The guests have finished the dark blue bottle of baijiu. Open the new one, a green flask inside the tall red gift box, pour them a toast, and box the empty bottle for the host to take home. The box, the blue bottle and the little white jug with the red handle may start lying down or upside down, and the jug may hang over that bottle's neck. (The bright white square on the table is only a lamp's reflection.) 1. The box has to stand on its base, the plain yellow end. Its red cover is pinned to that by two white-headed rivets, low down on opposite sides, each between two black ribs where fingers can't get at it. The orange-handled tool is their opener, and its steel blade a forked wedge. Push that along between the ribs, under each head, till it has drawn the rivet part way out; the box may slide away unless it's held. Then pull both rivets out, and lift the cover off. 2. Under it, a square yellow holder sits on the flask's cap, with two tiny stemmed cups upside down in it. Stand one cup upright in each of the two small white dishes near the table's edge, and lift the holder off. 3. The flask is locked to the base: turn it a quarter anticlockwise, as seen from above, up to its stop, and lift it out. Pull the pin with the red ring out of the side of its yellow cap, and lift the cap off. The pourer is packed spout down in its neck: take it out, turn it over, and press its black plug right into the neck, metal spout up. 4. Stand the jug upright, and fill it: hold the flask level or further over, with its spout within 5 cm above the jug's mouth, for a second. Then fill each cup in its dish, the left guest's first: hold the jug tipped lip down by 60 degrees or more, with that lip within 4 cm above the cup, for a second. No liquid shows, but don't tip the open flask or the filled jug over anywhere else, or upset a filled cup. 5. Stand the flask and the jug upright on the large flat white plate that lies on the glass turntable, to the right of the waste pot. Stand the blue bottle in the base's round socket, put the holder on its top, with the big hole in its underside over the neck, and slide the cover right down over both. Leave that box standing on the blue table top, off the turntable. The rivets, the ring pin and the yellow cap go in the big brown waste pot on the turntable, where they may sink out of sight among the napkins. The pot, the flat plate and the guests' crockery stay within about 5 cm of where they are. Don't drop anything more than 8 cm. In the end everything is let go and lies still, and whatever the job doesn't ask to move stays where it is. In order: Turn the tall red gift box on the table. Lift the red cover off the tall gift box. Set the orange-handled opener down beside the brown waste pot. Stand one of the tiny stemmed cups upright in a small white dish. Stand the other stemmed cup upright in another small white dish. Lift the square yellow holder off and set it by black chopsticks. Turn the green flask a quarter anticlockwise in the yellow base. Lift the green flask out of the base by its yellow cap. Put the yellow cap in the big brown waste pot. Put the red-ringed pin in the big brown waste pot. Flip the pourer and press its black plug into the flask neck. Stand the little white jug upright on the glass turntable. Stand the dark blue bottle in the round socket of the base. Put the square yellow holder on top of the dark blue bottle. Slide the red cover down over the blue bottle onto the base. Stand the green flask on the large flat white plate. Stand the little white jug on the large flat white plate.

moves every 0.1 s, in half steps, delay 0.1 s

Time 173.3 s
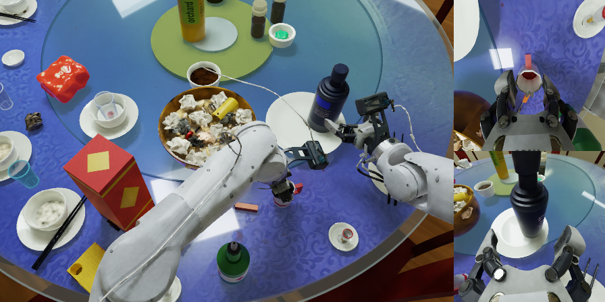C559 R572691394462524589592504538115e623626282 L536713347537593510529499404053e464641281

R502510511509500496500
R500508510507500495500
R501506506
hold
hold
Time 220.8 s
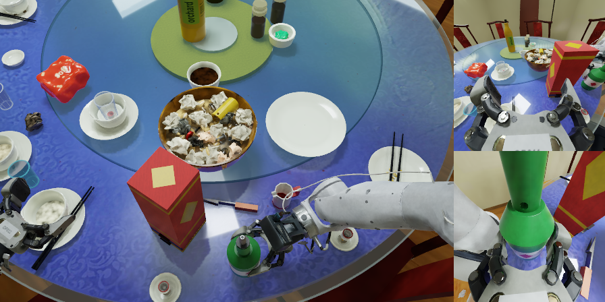C559 R506706304411526463461500592079e594625294 L417662324556500583583500444126e393644196

R548488517505520493490
R548488517503520493490
R557490521506526489490
R547488519505520493490
R545486521505520493490
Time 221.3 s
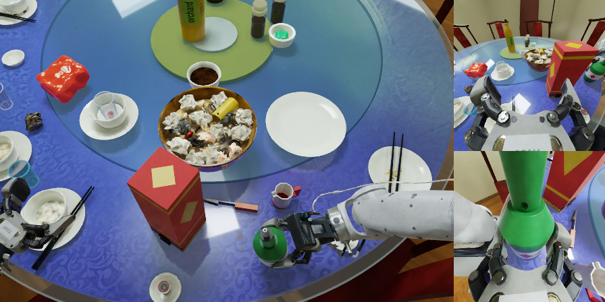C559 R519705308409536481478498598079e604616286 L417662324556500583583500444126e393644196

R555488531506526489490
R544488527505522493490e534476462
R539486532505520493490e529480467
R545486543506524491490
R539484540508522491490
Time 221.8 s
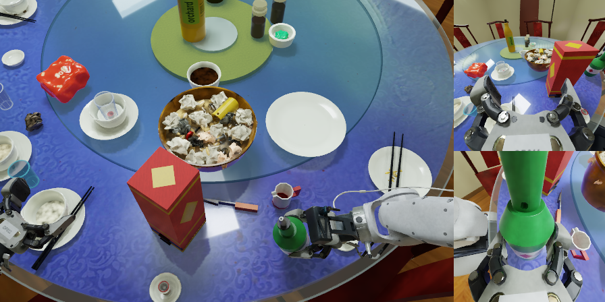C559 R533704317411546503500493600079e610609278 L417662324556500583583500444126e393644196

R534484543505520493490
R536484554506522491490
R536484556508522491490
R533482559508520491490
R532482565508520491490
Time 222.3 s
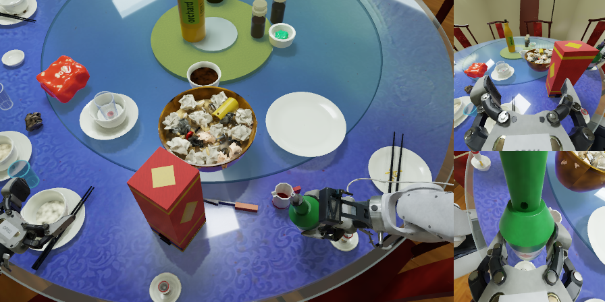C559 R542703330418554521517488598079e610605272 L417662324556500583583500444126e393644196

R530482565508520491490
R518486542505512495490
R514486533505510497490e503496494
R516486536505512497490e503498494
R512484535505510497490
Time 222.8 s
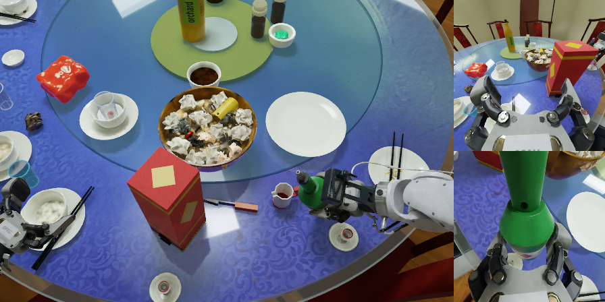C559 R548701341426558533529483594079e608603271 L417662324556500583583500444126e393644196

R508484530505508497490
R506486523504506499490
R502486519504504501490
R502488519502504500490
R505490517502504498490
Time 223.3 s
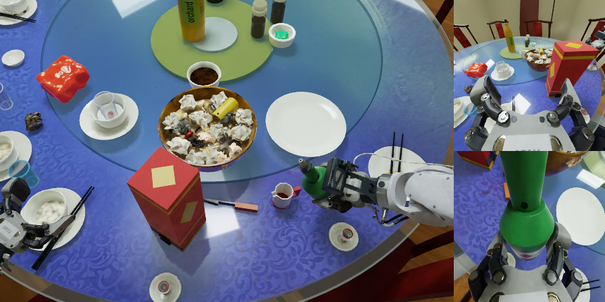C559 R551700346429560538533481592079e607602271 L417662324556500583583500444126e393644196

R503490517502504498490
R503490517504506501490
R500490512
R497492504
R498494502
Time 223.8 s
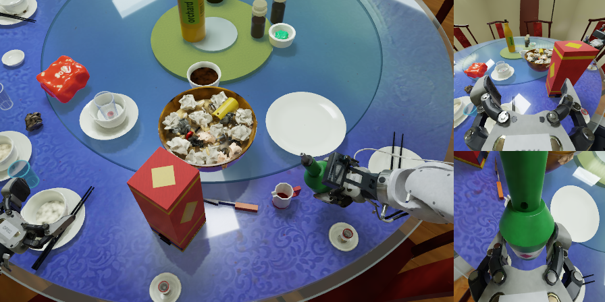C559 R552699349431560541536479591079e607602271 L417662324556500583583500444126e393644196

R498494502
R498494502
R498494502
R498494502
R498494502
R498496500
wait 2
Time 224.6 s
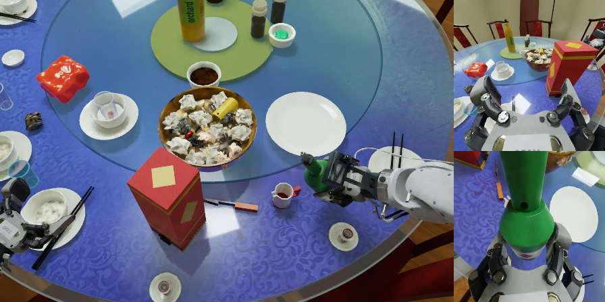C559 R552699349431559542536479591079e606601271 L417662324556500583583500444126e393644196

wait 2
R514508501499498484490
R532516502500498469490
R540518506501500464490
R542518504501500464490
R538518503501500464490
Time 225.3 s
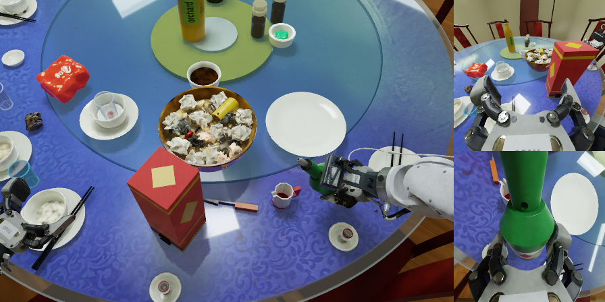C559 R557702349444572540531473591079e600599269 L417662324556500583583500444126e393644196

R538520503501500462490
R534522503501500462490
R532524502501500464490
R529526499501498464490e456498504
R527526499501498464490e454500505
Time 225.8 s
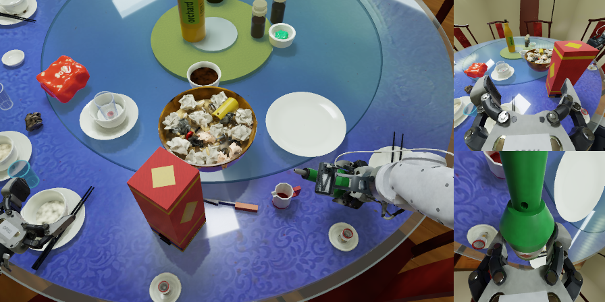C559 R567708349473587541519463591079e586596268 L417662324556500583583500444126e393644196

R523524498499500463490
R520522500499500463490
R516506501501498462490
R516490503501498462490
R511476504501498462490
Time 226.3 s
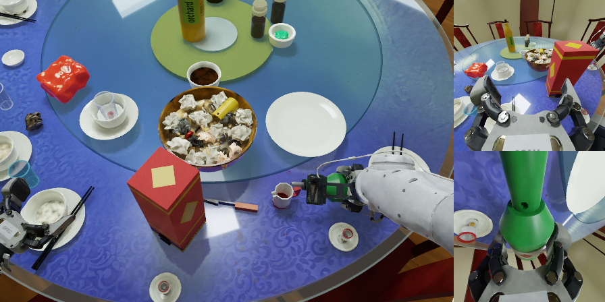C559 R572711348500591540507460591079e574596268 L417662324556500583583500444126e393644196

R509468506503500464490e468498486
R505460507503498462490e480498486
R499458506503498464490
R495472507502498478490
R499488506502498492490e502500500
